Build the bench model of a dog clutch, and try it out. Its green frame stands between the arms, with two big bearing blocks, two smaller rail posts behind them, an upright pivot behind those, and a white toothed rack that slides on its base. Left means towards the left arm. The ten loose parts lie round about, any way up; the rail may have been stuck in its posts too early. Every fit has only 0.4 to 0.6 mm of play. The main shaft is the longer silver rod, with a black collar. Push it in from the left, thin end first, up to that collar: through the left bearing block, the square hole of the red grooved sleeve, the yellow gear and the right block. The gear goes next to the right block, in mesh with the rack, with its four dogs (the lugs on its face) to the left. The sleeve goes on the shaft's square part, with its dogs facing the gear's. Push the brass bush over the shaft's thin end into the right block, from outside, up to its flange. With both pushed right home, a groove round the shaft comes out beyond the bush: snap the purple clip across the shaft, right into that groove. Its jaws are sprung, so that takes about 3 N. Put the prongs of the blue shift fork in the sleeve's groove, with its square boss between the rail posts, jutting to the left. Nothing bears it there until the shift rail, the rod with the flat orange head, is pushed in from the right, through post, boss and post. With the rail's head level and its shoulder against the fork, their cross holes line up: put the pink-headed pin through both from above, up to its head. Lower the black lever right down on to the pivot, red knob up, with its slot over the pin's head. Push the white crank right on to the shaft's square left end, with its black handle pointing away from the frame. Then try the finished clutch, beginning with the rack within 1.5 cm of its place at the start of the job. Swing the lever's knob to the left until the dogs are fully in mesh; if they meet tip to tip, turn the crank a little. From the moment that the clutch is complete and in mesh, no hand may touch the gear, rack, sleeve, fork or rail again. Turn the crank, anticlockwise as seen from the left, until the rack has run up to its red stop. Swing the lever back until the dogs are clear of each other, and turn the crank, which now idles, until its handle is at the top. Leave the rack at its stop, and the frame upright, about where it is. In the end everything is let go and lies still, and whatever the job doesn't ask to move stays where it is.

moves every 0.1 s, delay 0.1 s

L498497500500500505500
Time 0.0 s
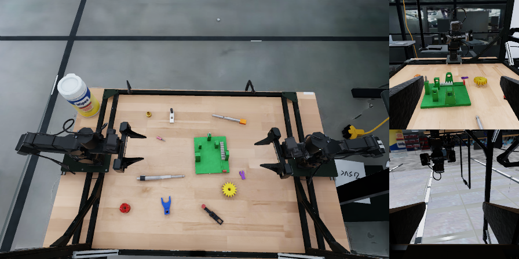C566 R558700316401495491510493401080 L453702322600501497497501400080

L497494500500500510500
L492488500500500520486
L489484501500500528486
L484480502500500534460
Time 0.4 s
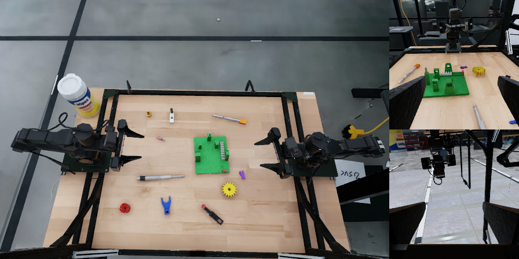C566 R558700316401495491510493401080 L451698322598521496496501400071

L482479502500499535460
L479477501500499536460
L479477501500500536463
L481479501501500530476
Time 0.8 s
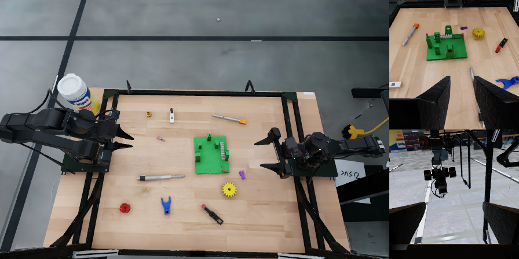C566 R558700316401495491510493401080 L443689323576564497497500400016

L483483501501499525492
L488488500501500517500
L492492501500499512500
L496497500500500506500
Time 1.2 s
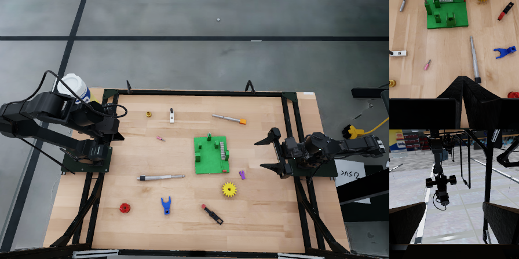C566 R558700316401495491510493401080 L438683323552585499497500400000

hold
hold
hold
L510501500500500498500
L519502499500500497500
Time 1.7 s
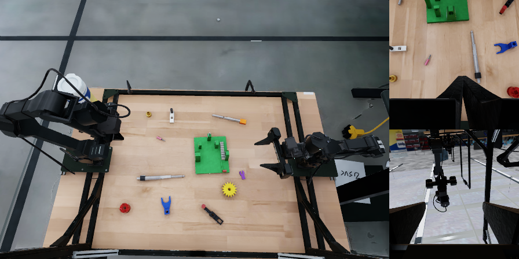C566 R558700316401495491510493401080 L438682323549587499497500400000

L538504498499500493514
L553505498499500490506
L563508498499500488540
L566510499500500487540
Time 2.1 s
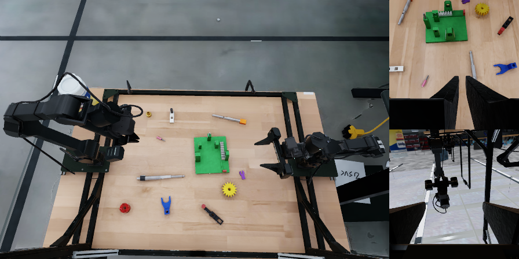C566 R558700316401495491510493401080 L454684322558581498498499400012

L566512499500501485540
L565514500500501485540
L555514501500500486529
L546512502500500488516
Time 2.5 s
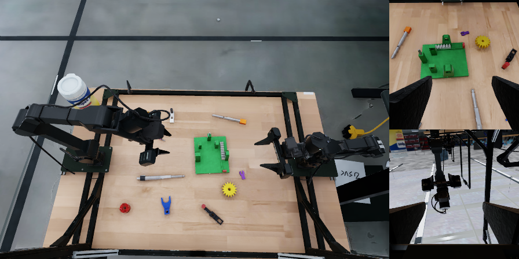C566 R558700316401495491510493401080 L480690321573569497497499400069

L531509502500500491500
L520506502501500494500
L509504500
L503502501
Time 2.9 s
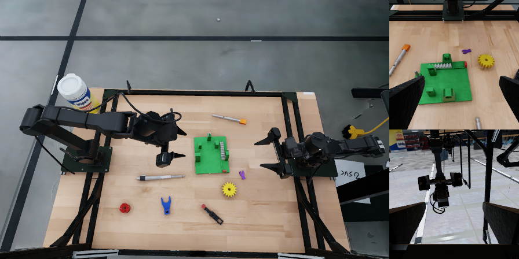C566 R558700316401495491510493401080 L492694322580560497497499400078

hold
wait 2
R499501499503500496500 L503510498
R497501498507500492500 L507518497500500501500
R494503496513499485500 L512536494500500503500
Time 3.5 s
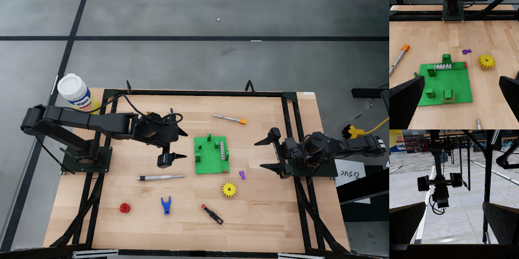C566 R558700315400499490510494401080 L493697321580560497496499400078

R492504494518498480500 L514548491500500504500
R489506492523496477500 L511550490500500504500
R488508491526495475500 L508544492
R487509490527493475500 L504532494500500502500
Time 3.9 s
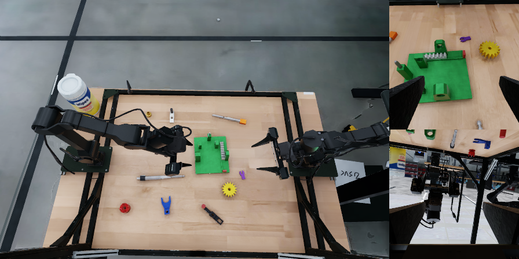C566 R554702312405529490516517403080 L497714318577564497496500400078

R486509489527491476500 L501522496
R485512489527489477500 L500510499
R486514487527487477500 L500503500
R487515487526486478500
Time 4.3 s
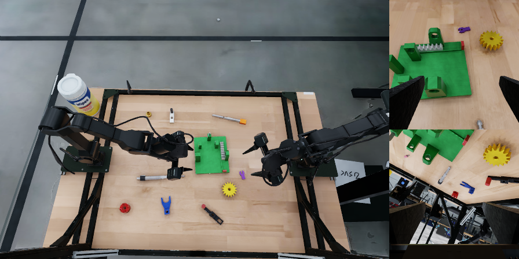C566 R548707308424564495540541418080 L497722316576565497496500400078

R487516485526485478500
R487518485526484479500
R488520485525483479500
R489523485525482479500
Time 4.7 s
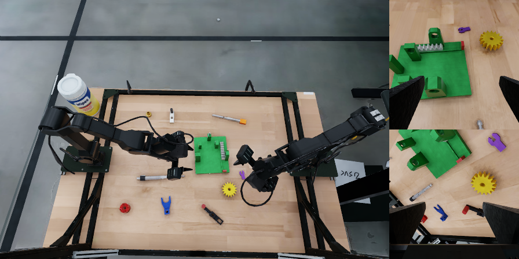C566 R543714302447584507569548446080 L497722316576565497496500400078

R490523484524481479500
R491525484524481478500
R492527485523480478500
R494529486522480479500
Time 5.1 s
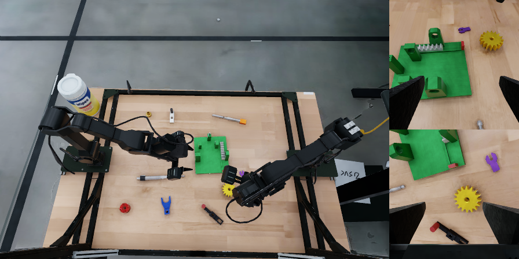C566 R539723296470592525592535482080 L497722317576565497496500400078

R495530486521480480500
R497527489518483482500
R499525492515485484500
R500519496510490490500
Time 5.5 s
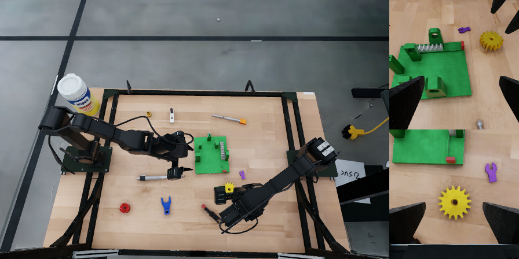C566 R537735290486589543599509513080 L497722317576565497496500400078

R499515498506494494500
R500508500503497497500
R500502500
hold
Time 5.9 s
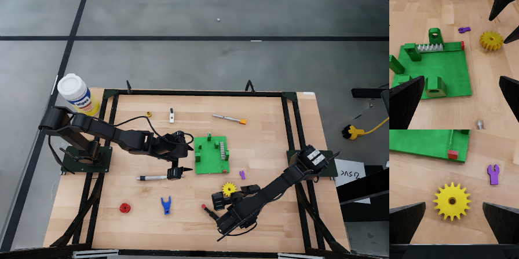C566 R537740290490587548598499521080 L497722317576565497496500400078

hold
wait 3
R498507501500501501500
R496515503499502502500
R497518505
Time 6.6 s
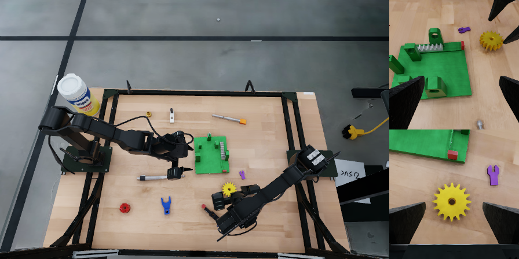C566 R537741290490587549598499521080 L497722317576565497496500400078

R497517504
R499514503
R499512503
R500507502500500500471
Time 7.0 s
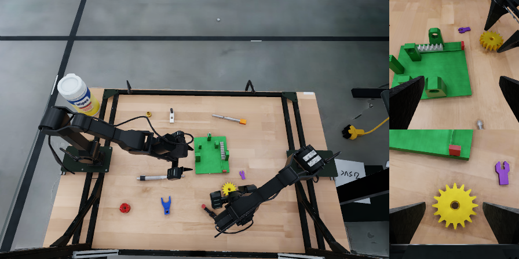C566 R535748291489587548598501520080 L497722317576565497496500400078

R501503501500500500471
R501501501500500500481
R501500501500500500489
R500500500500500500489
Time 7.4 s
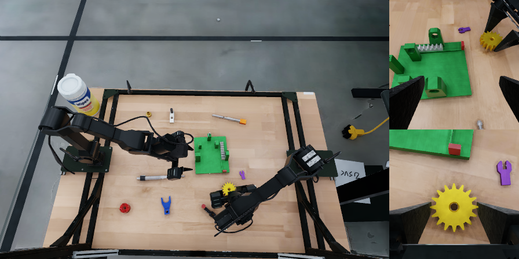C566 R535749292489587548598501520063 L497722317576565497496500400078

R500501500500500500489
R499492502499502502490
R498483503497505503490
R493478508490512509490
R489478512484518515490
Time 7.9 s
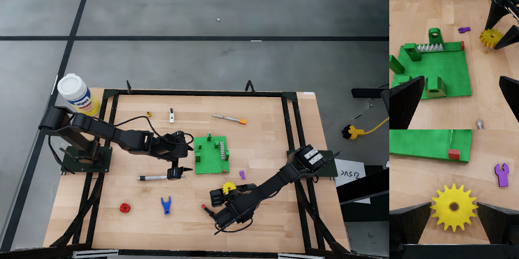C566 R535745293488588545599505515063 L497722317576565497496500400078

R487481517481523519490
R487484518480524520490
R487486519479525520490
R487486520478524520490
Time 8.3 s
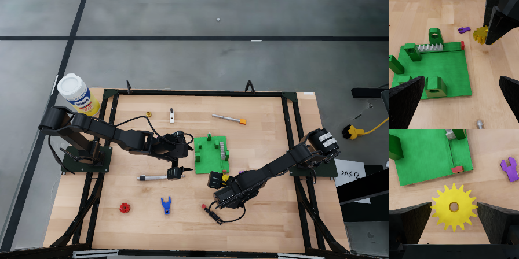C566 R530737300476593528593530480063 L497722317576565497496500400078

R488485521478523521490
R488485522478523521490
R489484523478523522490
R490482524478522522490
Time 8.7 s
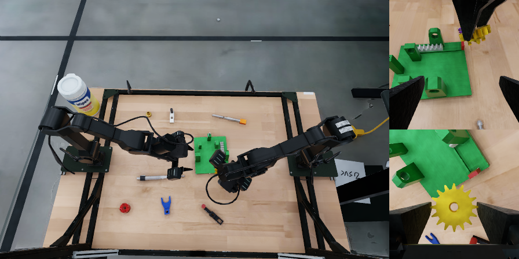C566 R526732309456589513569543441063 L497722317576565497496500400078

R493484526478520523490
R495485527478519523490
R497489528478518524490
R499492528479517525490
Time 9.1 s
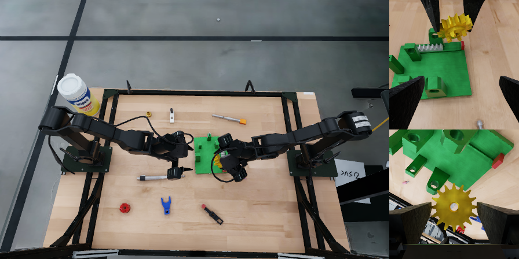C566 R523726319432573506533538414063 L497722317576565497496500400078

R504509523483513521490
R507521517487509516490
R510525512492506511490
R511522508494504507490
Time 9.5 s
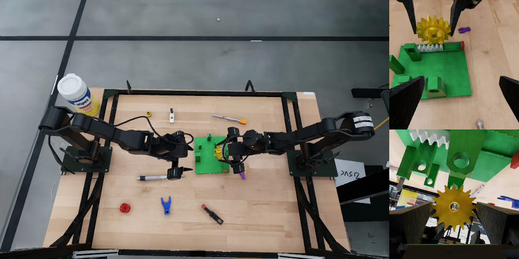C566 R525731328416553506508524403063 L497722317576565497496500400078

R509517503497502504490
R507513502
R503506501
R501502500
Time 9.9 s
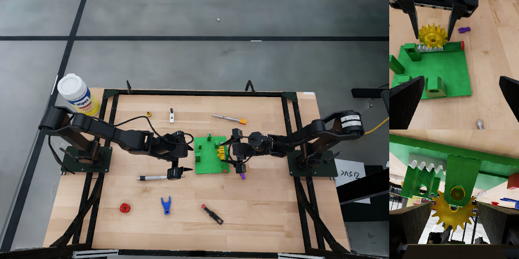C566 R529737329413549507504521402063 L497722317576565497496500400078

hold
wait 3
R503502499499500501490 L498501490501503504500
R505504499499500502490 L495502482502505507500
R506507499 L488505465504511513500
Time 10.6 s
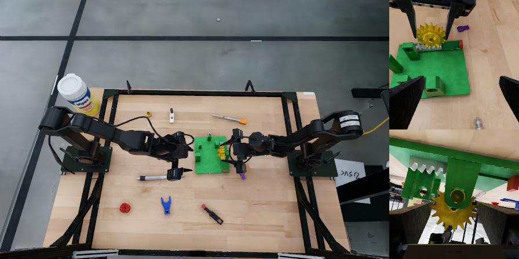C566 R529738329413548507504521402063 L497722314574567496494500400078

R504507500 L481510454505516517500
R503507500 L471515447507519521500
R503507500 L465518447508520522500
R502504500500500501514 L458519450510521522494
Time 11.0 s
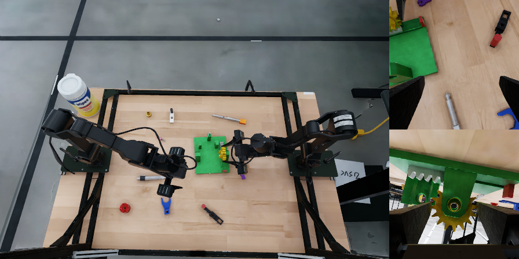C566 R531740329412547506504520402063 L487726297553584488472504404078

R501502500500500501513 L454519453511521522493
R504494499500500500510 L449518459513522522492
R508490498 L445517463515523522500
R509489498 L441514470516524521494
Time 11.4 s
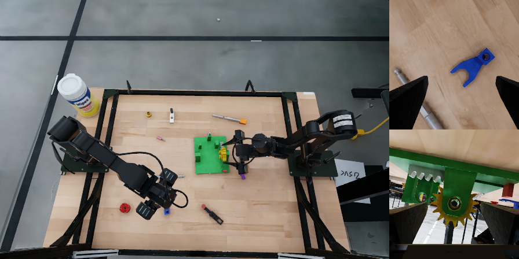C566 R532739329412546506504520402074 L468733279522597492443506418070

R508490498 L438512475517524521500
R505495499 L437509483519524520500
R503499500 L438506489520525519500
L448505495518521516500
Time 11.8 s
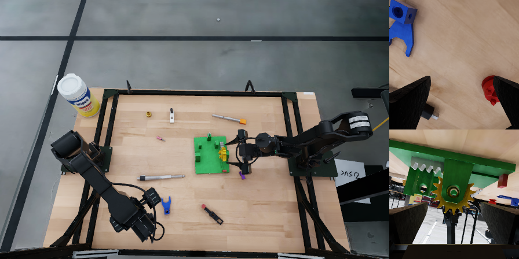C566 R534736328412547506504521402074 L443737271495599514417504444065

L457505499515518512500
L473508502510511508500
L484509503506506504500
L495506502502502502500
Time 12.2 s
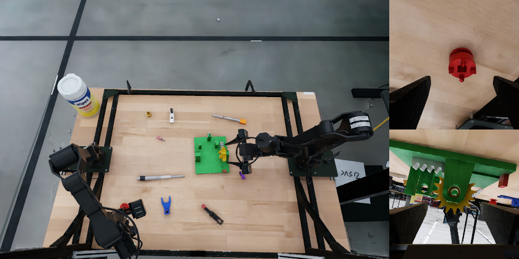C566 R534736328412547506504521402074 L428740271486593534407500463065

L498502500
hold
hold
hold
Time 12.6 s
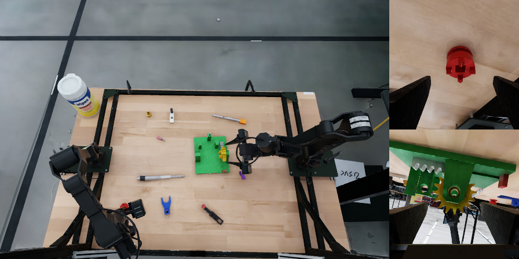C566 R534736328412547506504521402074 L427741271486592535407499464065

hold
L499508502
L498517504501500500500
L498520505
L499518504
L499515504
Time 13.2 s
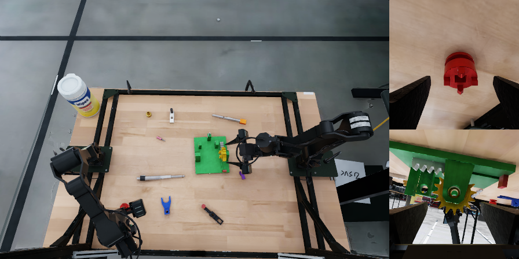C566 R534736328412547506504521402074 L427747272485592536407499464065

L499513503
L500506502500500499460
L500502501500500499460
L499500500501500500473
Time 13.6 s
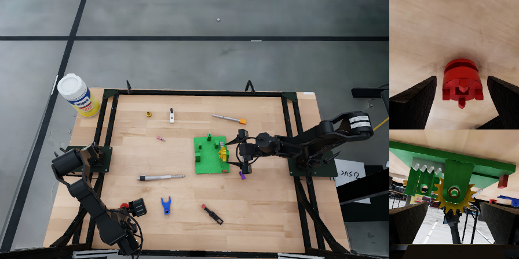C566 R534736328412547506504521402074 L426751273486592536407499464045

L500500500500500500488
L500500500500501500488
L500500501500500500488
L500491499
L500482499
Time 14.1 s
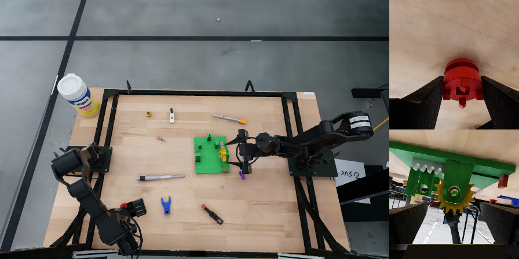C566 R534736328412547506504521402074 L426750273486592536407500464038

L497476490492496498490
L493477483485492497490
L508485471478489495490
L524494462476488494490
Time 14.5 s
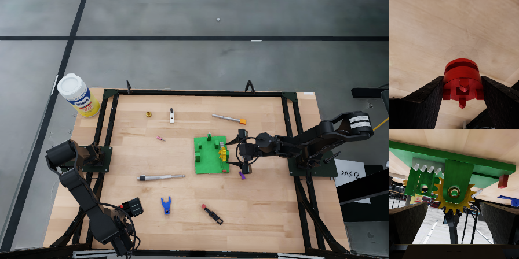C566 R534736328412547506504521402074 L425742269486596523409497458038

L543494460475488492490
L552489461476489491490
L559484467477490490490
L560482472479491490490
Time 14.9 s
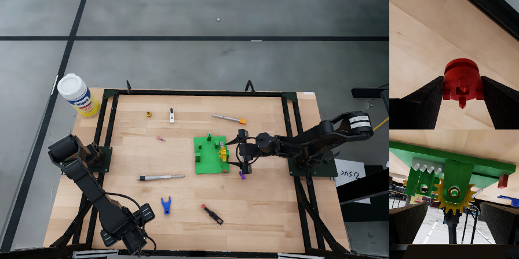C566 R534736328412547506504521402074 L442739253496599488417490445038

L561479479481492490490
L562477483483493489490
L562475488484493488490
L563474492484493487490
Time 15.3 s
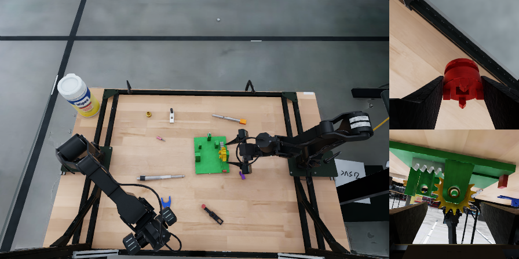C566 R534736328412547506504521402074 L467732244512592463422486439038

L562474498485494487490
L562474501487494486490
L562475505488494486490
L563475507488494485490
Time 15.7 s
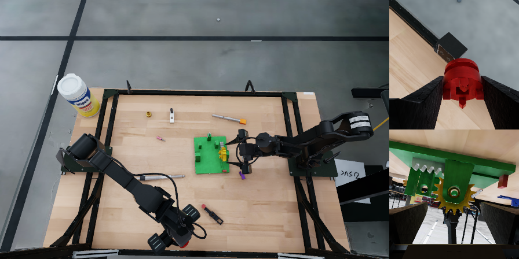C566 R534736328412547506504521402074 L492723243532579448426487434038

L563479511489495485490
L563482514490495485490
L563491515491495484490
L563499516492496484490
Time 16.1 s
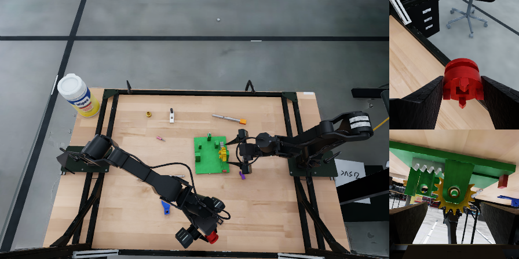C566 R534736328412547506504521402074 L518716247551562440429491430038

L558518514494497487490
L553531512495497489490
L544543511496497491490
L537547509497498491490
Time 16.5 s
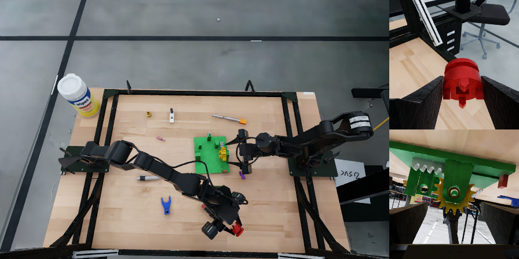C566 R534736328412547506504521402074 L540726252563547438432496427038

L527543509498498493490
L518538506499499495490
L510526504499499497490
L504518501
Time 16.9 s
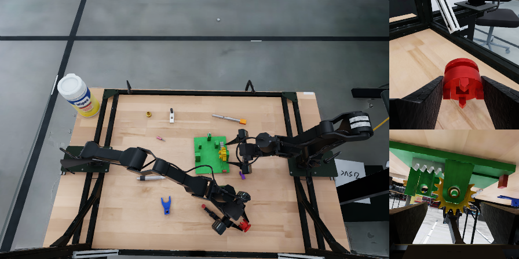C566 R534736328412547506504521402074 L549743255568540439433499425038

L501508500
hold
hold
hold
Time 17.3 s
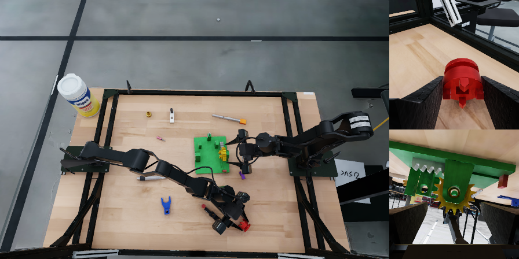C566 R534736328412547506504521402074 L550747255569539439434500425038

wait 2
L500503500
L501507501
L501508500
L501509500499500499490
R501496497500499499500 L501505500499500499514
R501492496501498499500 L500501499500500500512
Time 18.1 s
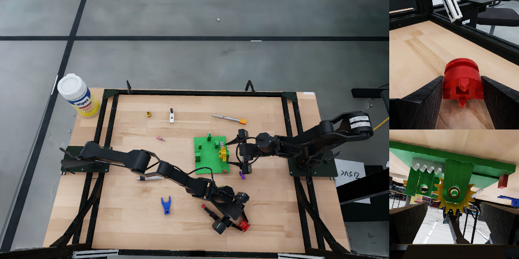C566 R534736328412547506504520402074 L550750255569538439433500425039

R497487488505492495500 L495493503500500500510
R491483482509487492500 L491485508
R487485472513479487494 L476475513
R486489466516475485494 L463470516
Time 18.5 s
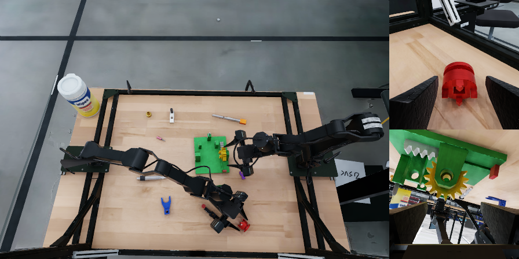C566 R532731323416555499519527405073 L547746257569538438433500425049

R489496462516471485495 L448475514500498501516
R492501461515470486500 L440482511500497501516
R495504461514469486500 L434495502500496500520
R498504460514468487500 L433502496500495500512
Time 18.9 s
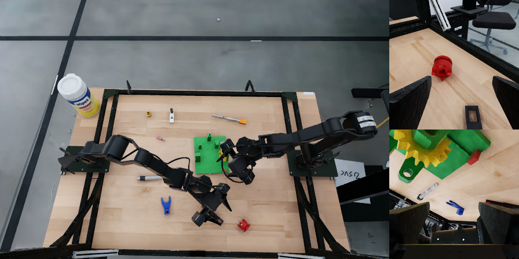C566 R527729308434573481560535428068 L527735262570538440435500424066

R502505460512467488500 L433507493500495500510
R504506460510467488500 L434509494499494500500
R507507461509466489500 L446507491498493499500
R509506461508465489500 L457504488498493499500
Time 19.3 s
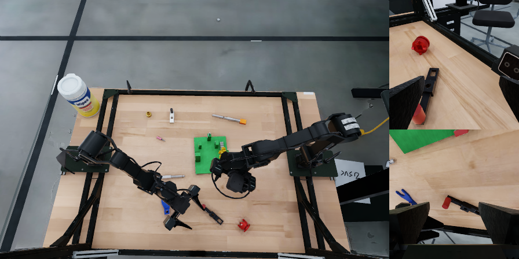C566 R528731292461586467590529469068 L500737260575538445441500419078

R513505461506465489500 L481500486498495499500
R515505462504465490500 L499500486499496499500
R519505462502465490500 L506499492
R521505463501465489500 L502501497
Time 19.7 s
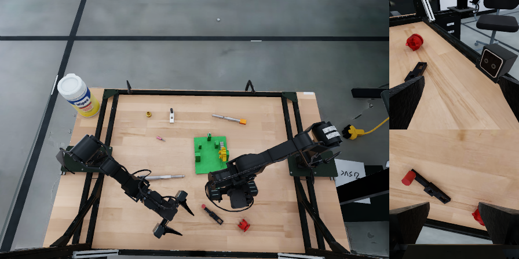C566 R532734276492592461597515517068 L494736255579535450447500415078

R524506464500465489500
R525506466498466490500
R525507471497472491500
R523508477497477492500
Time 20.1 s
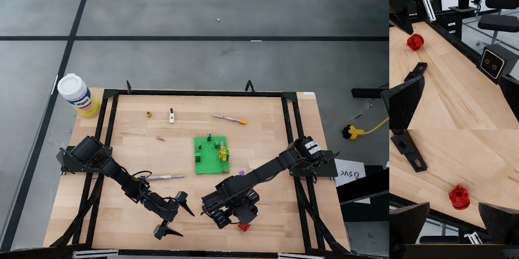C566 R542736262525589463580503560068 L494737255580535451447501415078

R515509485498485494500
R510510490499491496500
R504506496500497499500
R501503499
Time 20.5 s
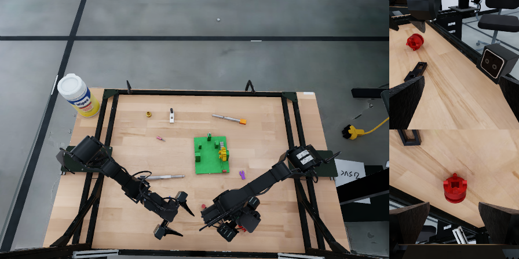C566 R547740256538586466567500574068 L494737255580535451447501415078

hold
hold
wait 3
R502508499 L504499507500499501500
R503516499 L509499515501497502500
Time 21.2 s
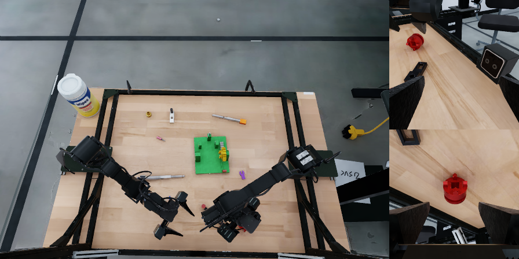C566 R547740256538586466567499574068 L494737256580535451447500415078

R504518499 L518497530502493504500
R503518498 L523496541503491505500
R503515498 L524496552504489506500
R502513498 L523494557504488507500
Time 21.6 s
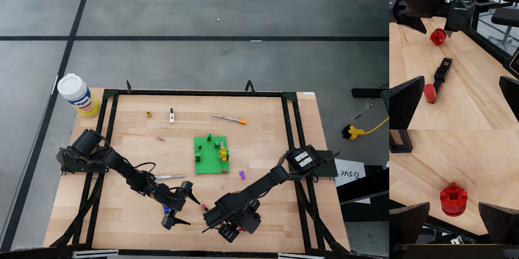C566 R549747255537586466567500574068 L501736269582542460456500410078

R501506499499501500460 L519493560503488508500
R501502499499501500460 L515493562503488508500
R500500500500500500470 L509493563502488508500
R500500500500500500489 L506492563502487508500
